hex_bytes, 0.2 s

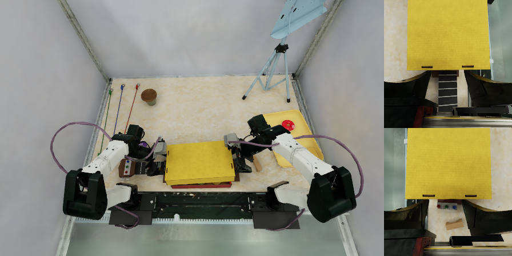R 145 848 312, -73 67 -12, -1 16 99, 89. L -158 869 314, 83 55 -9, 0 -16 -99, 90. Camera 960, -4 87 50, 100 4 0

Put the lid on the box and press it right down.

7DC80280B7FE8067FA0087F27F982380A7FA7FB000
